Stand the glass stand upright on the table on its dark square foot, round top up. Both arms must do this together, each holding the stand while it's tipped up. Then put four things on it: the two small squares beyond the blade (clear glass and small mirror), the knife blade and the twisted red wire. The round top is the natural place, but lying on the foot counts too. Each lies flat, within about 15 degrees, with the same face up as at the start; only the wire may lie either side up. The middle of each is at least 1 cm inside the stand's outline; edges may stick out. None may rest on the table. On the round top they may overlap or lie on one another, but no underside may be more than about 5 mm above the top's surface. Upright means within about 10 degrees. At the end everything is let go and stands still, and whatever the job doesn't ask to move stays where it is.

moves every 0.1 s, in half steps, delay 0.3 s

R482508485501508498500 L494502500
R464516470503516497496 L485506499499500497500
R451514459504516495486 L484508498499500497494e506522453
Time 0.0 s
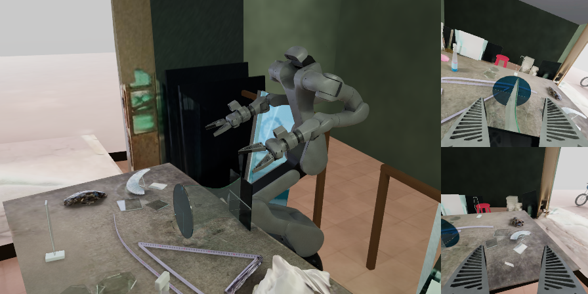C520 R484665762413537466464499593119e642623800 L526661642411534469458467585119e676623711

R445512452504512495488 L485504499499502497494e514516443
R442512449503512497500 L487506502
R462504469502508501500 L490504503
R465506468499500497492 L491504501498500499500e507508462
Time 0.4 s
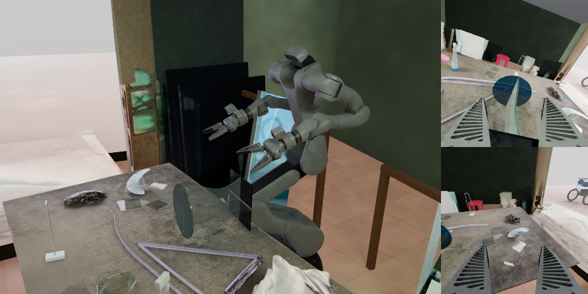C520 R479669755412541475472499596106e636633795 L524661642412535469457468585114e676626707

R463518455500496494492 L489508500e507512451
R458522440498494493500 L484506503499502497500
R471510464 L489502500
R474510461499492496492 L487502500499500497490
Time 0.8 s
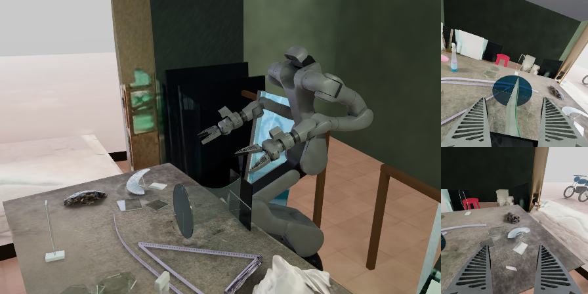C520 R471672748413544478475499597098e625645789 L522662641412535469458470585113e677628701

R471520445498484493493 L482504498497500497490e491524467
R464522436496482492500 L477504498496502499495e487528461
R477510458498488495500 L483504500
R478510456498484495493 L485508499497500497494
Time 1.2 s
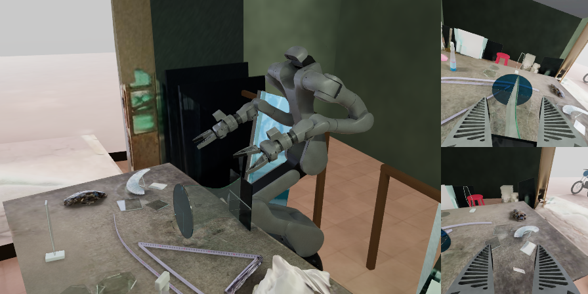C520 R466676739416548474470501595089e614652783 L520664641413537469457471586104e676631696

R476518442496478494493 L479510499498500495494
R474518442496478494500 L477508498
R476518438496474494495 L475508497495502496494
R475520434496468494495 L474512497495500496494
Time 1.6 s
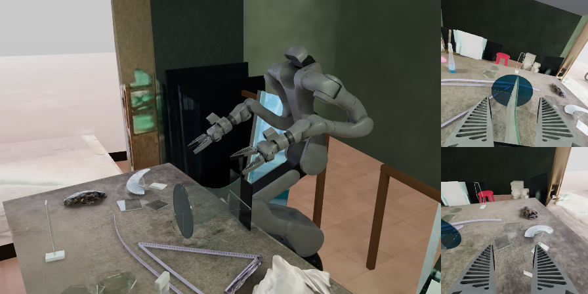C520 R461680729422551463460504591082e601658781 L517664641413538469457473586097e673636691

R479512452497476497500 L478506496497500497500
R481510453498476499495 L478508496495500496494e474526473
R482516438495468496494 L472510494493500495494e467530467
R482508462496478499500 L479508499
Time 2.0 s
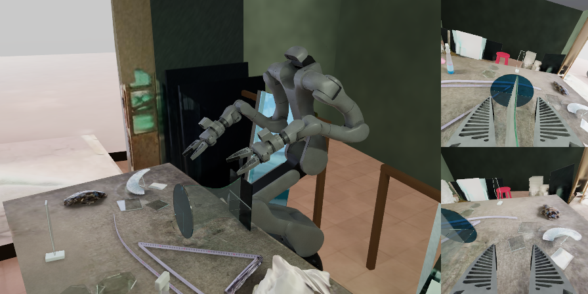C520 R457684717433553448444509582074e586663784 L512666641414539468457477587088e667642688

R480504463497476501495 L478508496495502496493
R487508442496466499495 L474514495494500494493
R480510439497462501493 L469514493494500494490
R480506437495462502500 L467512492494500494495
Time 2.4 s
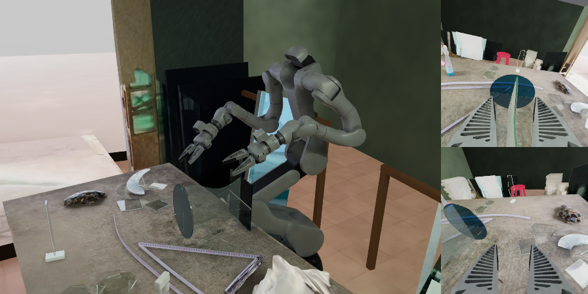C520 R454688707444553436430512571067e573664788 L508668640415540467457480588080e662647683

R483504443497462503494 L467512492494500494491
R484502445499462504500 L467512492494500494494
R483496447498462506500 L469514491495500492491
R482494449497464508500 L469514491493500491494
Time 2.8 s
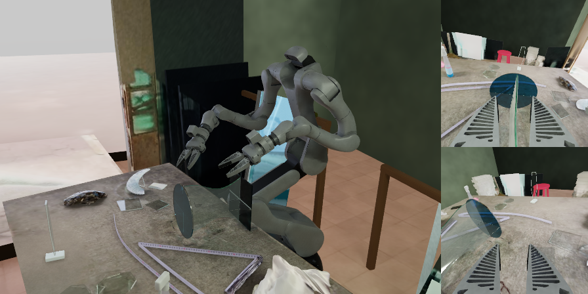C520 R453691694464551422414515549057e557662793 L502670639416543465456486589067e653653680

R484488450498464510500 L467514492495502492495
R485486452500464513500 L469518493495502492500
R482486474500480511500 L481510493498500495500
R485484477501484509500 L485510495498500495500
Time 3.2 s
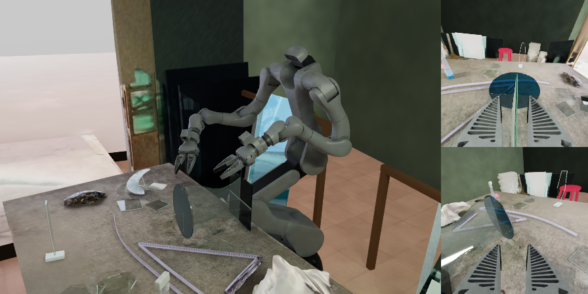C520 R453693683485549414404513524054e541657793 L496674638419546464456492589055e644657676

R500492472503478510500 L483512494498500493500e469508480
R495488473502478511500 L482512496498500493500
R491486484502488507500 L489506496
R495488485502490505500 L490506498499500497500
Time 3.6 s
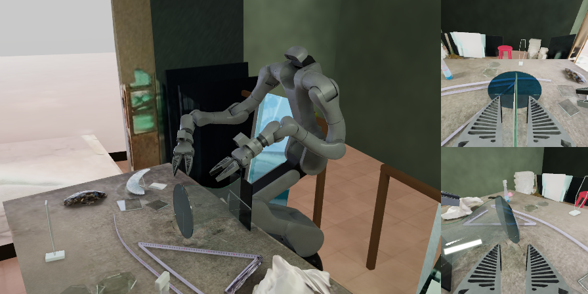C520 R452692677497549413400507507054e530652789 L492676637421549464456495590054e636660674

R499494485502488505500 L490508498
R497492484502488507500 L490508498499500497500
R497492486502490507500e477480500 L492508497498500495500
R498494487501492504500e476480502 L495508496
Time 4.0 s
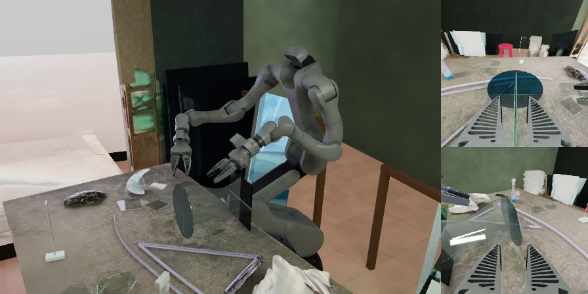C520 R452690673504551414400503497054e524648785 L490677637422551463456497590054e632661671

R489490494501494504500 L492506497e489500483
R493490491501492504500 L494506498499500497500e490500481
R499492491499494504500 L495502496
R498494493
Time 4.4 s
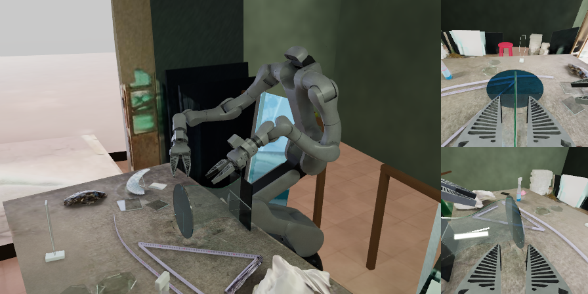C520 R452690670508552415400500490054e520645784 L488679636423552463456499590054e629662670

hold
hold
hold
hold
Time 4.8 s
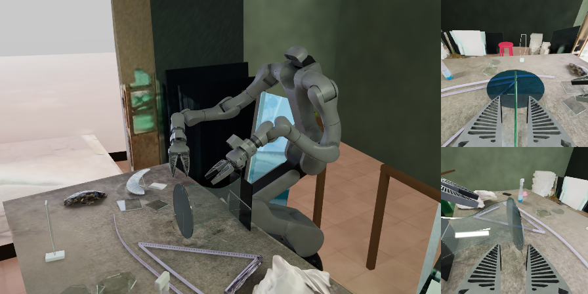C520 R452689669510552415401498487054e519643782 L488679636423552462456500590054e628661668

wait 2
L494512498500500500492
L491522497500500500492
L484530496500500500489
L484532496500500500493
L485530495
L491514497
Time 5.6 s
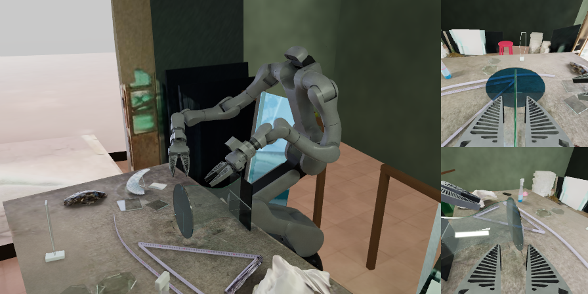C520 R452689669510552415401498487054e519643782 L486682636424553463456500590043e628661667

L492510497500500500493
L490510498499500502493e501496485
L490512498e502496484
L495510496
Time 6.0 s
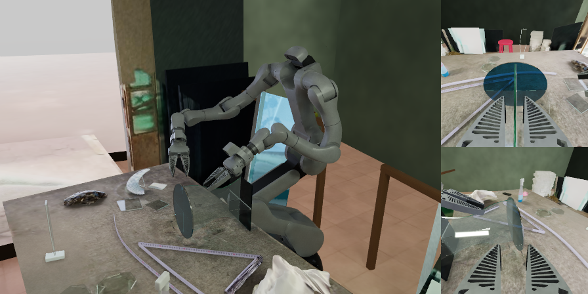C520 R452689669510552415401498487054e519643782 L484688635424553463456500590035e628661666

L496510499
L494510500
L493510502
L494508500
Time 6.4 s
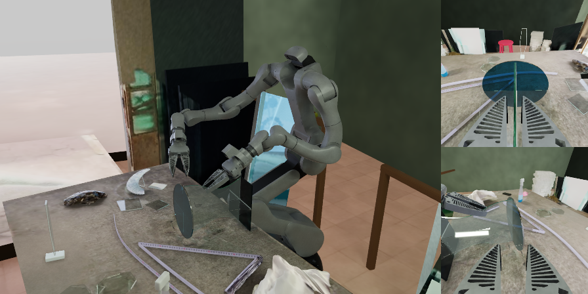C520 R452689669510552415401498487054e519643782 L483690634424553462456500590029e629660664

L496502501500500500492
L498498499500500500492
L498498499500500500485
L498498499499500502487
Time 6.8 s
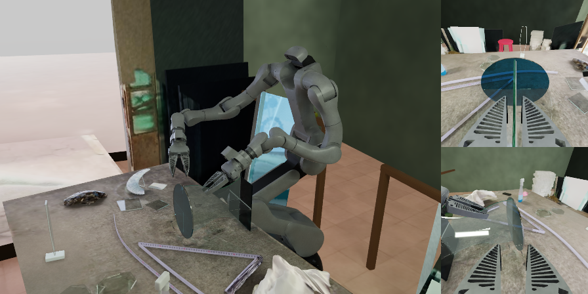C520 R452689669510552415401498487054e519643782 L482692634424553463456500590027e628660664

L498498499499500502490
L500498500500500500494
L500498500500500500495
L500498500500500500495
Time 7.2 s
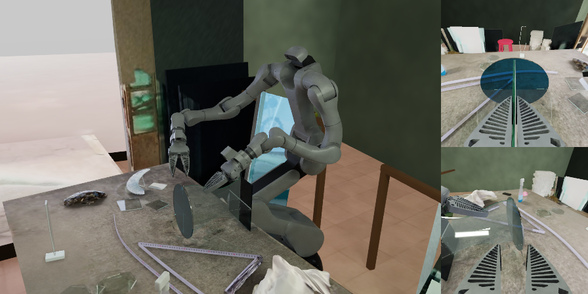C520 R452689669510552415401498487054e519643782 L482692634424553463456500590007e628661664

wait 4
L500492500
L499486502500502500494
L496482511499516502494
L491478518499528502494
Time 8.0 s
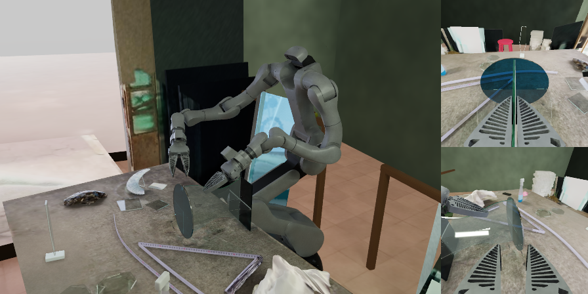C520 R452689669510552415401498487054e519643782 L482692634424553463456500590006e628660663

L490480522499532504494
L489480517499530504494
L490480509499520504494
L490482505498514506494
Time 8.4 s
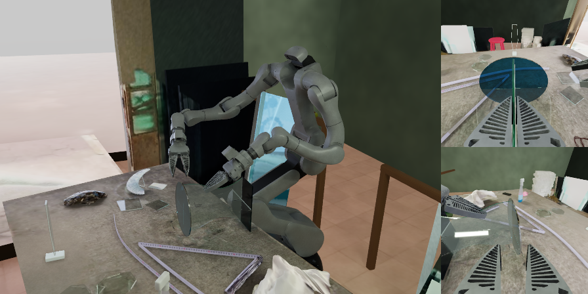C520 R452689669510552415401498487054e519643782 L482692637421555473468500595007e631658658

L488484504498514506494
L489486507500514506494
L489490500501506504494
L491494497
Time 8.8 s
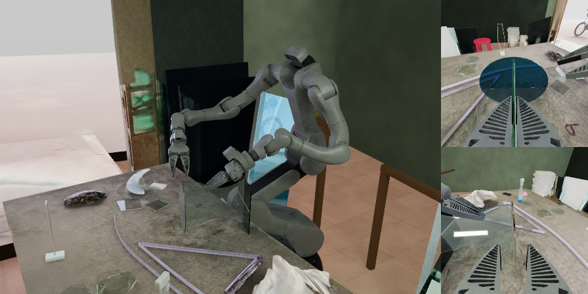C520 R452689669510552415401498487054e519643782 L482692640418555485482500598006e634654649

L492498499
L494498500
L496498501
L496496499
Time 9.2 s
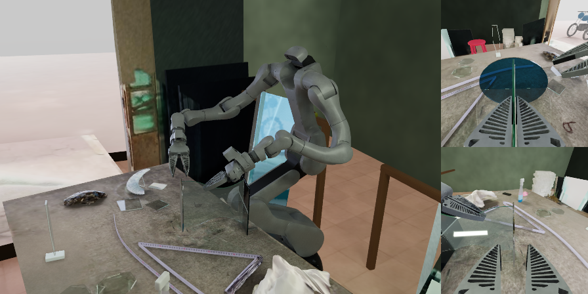C520 R452689669510552415401498487054e519643782 L481692641417554489487500599006e635652646

L496496499
L497498501
L497498501
L498498499
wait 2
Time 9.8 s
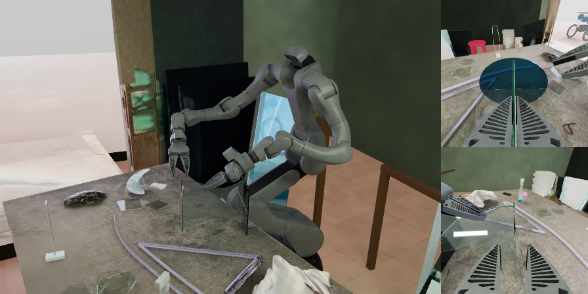C520 R452689669510552415401498487054e519643782 L481692641416554489486500599006e635652646

R502506490502498501492
R502514477502498501492
R502516465500498500488
R503518463498500499492
R503514467
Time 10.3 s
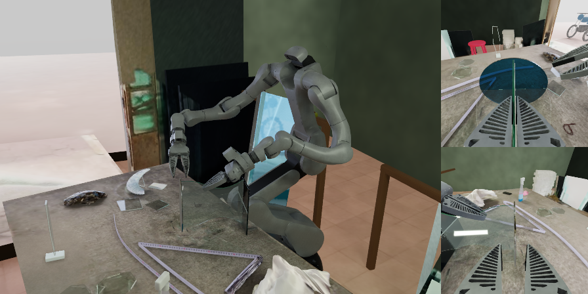C520 R452690668510552416401498486048e518643781 L481692641416553489486500599006e635652646

R503508480
R502506484500498500493e490490492
R500510483502498501493e490488492
R493502485
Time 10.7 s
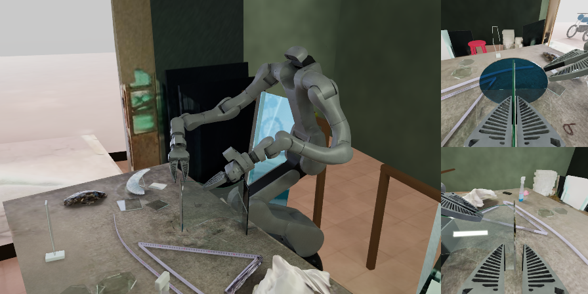C520 R453694662511552415401498486037e518642775 L481692641416553489486500599006e635652646

R499498485
R503500486
R502502488
R502502488
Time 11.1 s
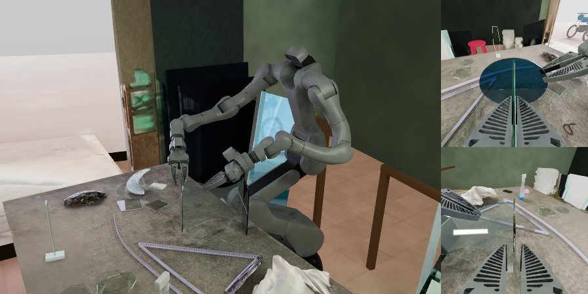C520 R453696659511553416401497485029e517640773 L481692641416553489486500599006e635652646

R502502488
R502502490
R499500496498500499492
R501498498498500499492
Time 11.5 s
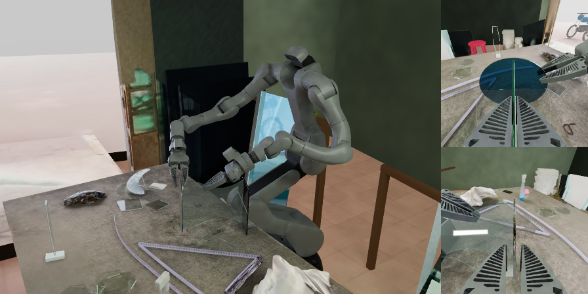C520 R453697657511553416401498485029e517640771 L481692641416553489486500599006e635652646

R500498500500500500485
R501498498500500500487
R500498500500500500490
R502500501500500500494
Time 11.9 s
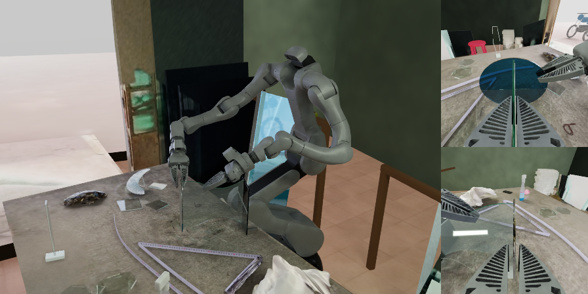C520 R453697656511552416401497485018e517639770 L481692641416553489486500599006e635652646

R502500501501500498495
R502500501500500500495
R502500501500500500495
hold
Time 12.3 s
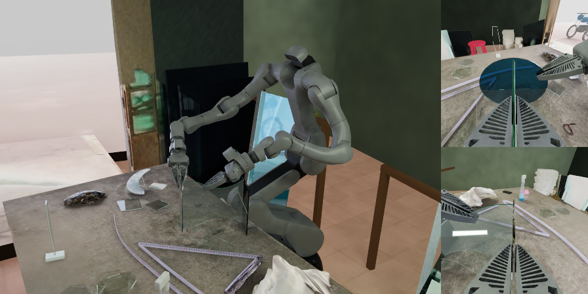C520 R453697656511553416401497486006e517639770 L481692641416553489487500599006e635652646

hold
hold
hold
R503488499499498502495 L500490500499500504494
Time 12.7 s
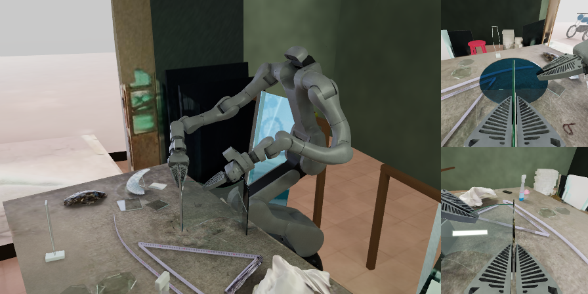C520 R453697656511553416401497486006e517640771 L481692641416553489487500599006e635652646

R503478499499498504495 L502482501
R505442498498498512495 L506452500498500506494
R508412496495500519495 L509428499498500506494
R509406499493500530495 L510424502497498514494
R512414502493498536495 L514436507497498520494
R518424502493498538495 L518446509496500524494
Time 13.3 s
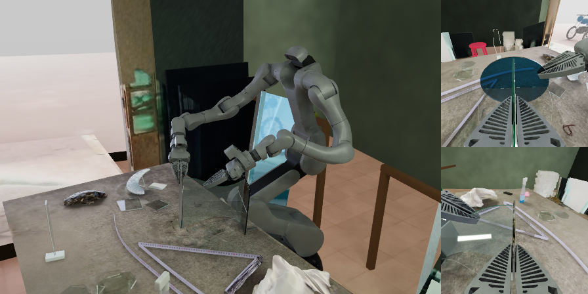C520 R454689655509552415402492484005e517641775 L482687640415552488486500599006e638651647

R521428501493498538495 L518450509496500524494
R514456503496500524495 L512468507496500516494
R518460504495500526495 L514470509496500516494
R523448502491500535495 L516466508497500520494
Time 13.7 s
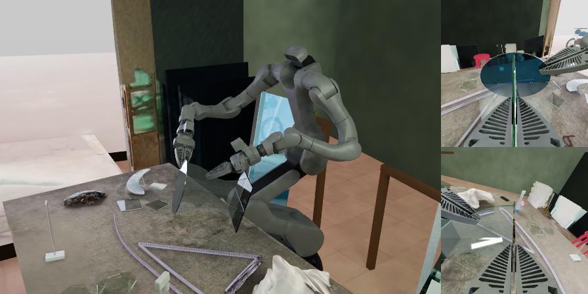C520 R457672655498549413407467484005e521645787 L485677640410540485484501599006e646649649

R531442503492498540495 L519468507496498524494
R535450504492496540495 L521478508496498524494
R539458504492496540495 L521486508496498524494
R542464502490496539494 L519492505496498522494
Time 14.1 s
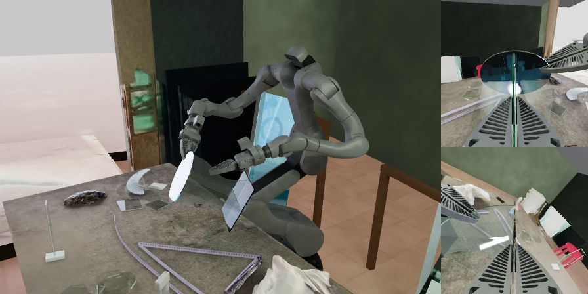C520 R461662655488544411416447486006e525647795 L489672640406529483483502599006e655645653

R544472503490496539494 L520498503496498522494
R547476504489496541494 L518502502496498524494
R549486505489496541494 L518510504496498524494
R551492506490496539494 L516514504496496524494
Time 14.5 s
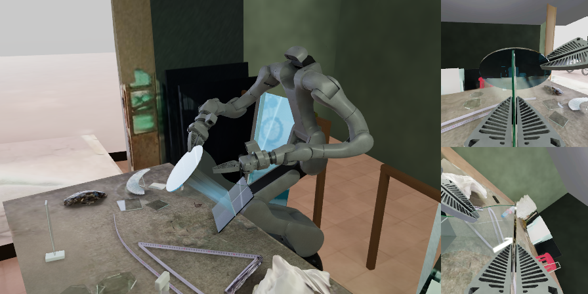C520 R468654656479534408434426488006e531649804 L492670641403513481481503598006e660643658

R549500505490496539494e549510535 L512520502496496524494
R551504506490496539494e549510530 L510522502496498524494
R554514505490496539493 L508528501494498523494
R554520505488496538493 L506534500494496523494
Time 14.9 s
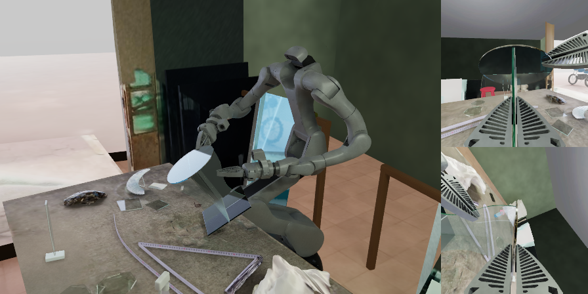C520 R476653658473522406458410491007e539651813 L496674642402498479479502598006e658646663

R549526505489496536493 L502534501496496522494
R541524504491496531493 L499530502497498520494
R533518503494496523493 L497522501498498516494
R523506500495496513493 L494506500498498510494
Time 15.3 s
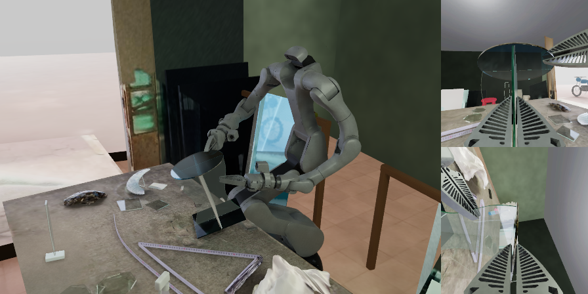C520 R485658659470509405484401496008e548652818 L499682642404483477476502597007e649653666

R520506499495496509493 L492504499
R522510497494496511493 L494508498
R522510497497496509493 L496510499
R520510497498496506493 L496508501
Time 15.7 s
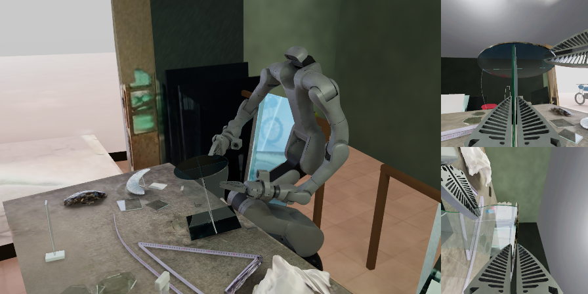C520 R489662660470502405498400498008e551653820 L500688643406475476475502597007e637659666

R518508498498496506493 L496506501
R516508497 L494504498
R514508497 L494504498e482506508
R512510496 L496506499e481508510
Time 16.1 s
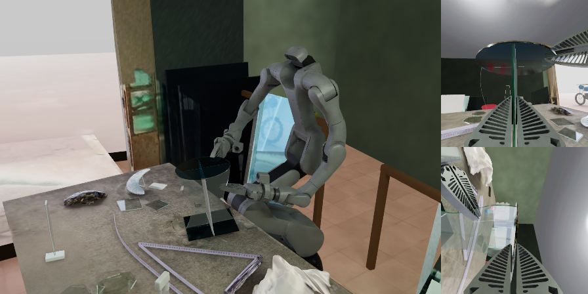C520 R490665661471499404503400500008e552653819 L500691643406474476475502597006e634660666

R511512498 L496508501
R509508499 L496502501
R507504498 L496498501
R507502498 L496496501
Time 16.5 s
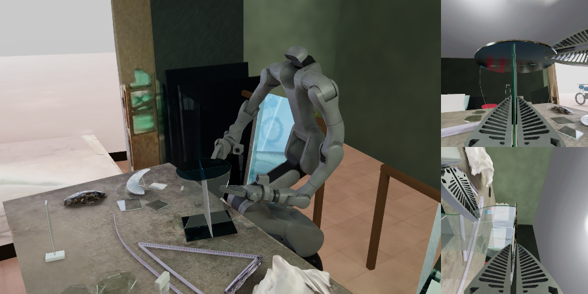C520 R491666660471498404504400501007e553654819 L500693642406474476475502597007e632660667

R507502498 L496494501
R507502498 L497494501
R507502498 L497494501
R505502498 L497494501
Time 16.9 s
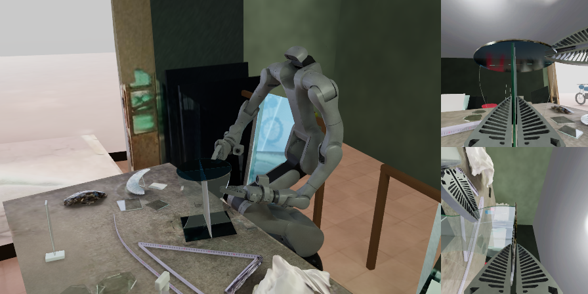C520 R492667660472498404504400501007e553654819 L500693642406474476475502597007e631661667

R505500498 L497494501
R504500499 L497494501
R504500499 L497494501
R504500499 L497494501
R504500499 L497494501
R504500499 L497494501
R504500499 L497494501
R505500498500500500534 L499494502499500502534
R505500498500500500534 L499494502499500502534
R500500500500500500525 L498502499500500500525
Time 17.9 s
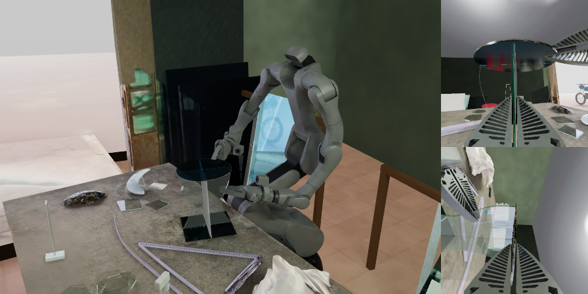C520 R492667660472498404504400501007e553654819 L500694642406474476475501597007e630661667

R495498502 L500514500
R495498502 L502514501
R493498502 L502512501
R493498502 L500508500
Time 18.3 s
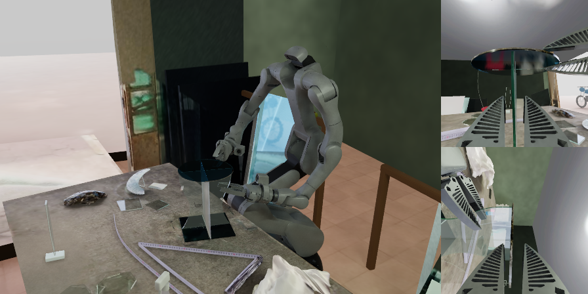C520 R493667660472498404504400501038e553654819 L499691642407472476475501597039e630661667

R496500501 L500506500
hold
hold
hold
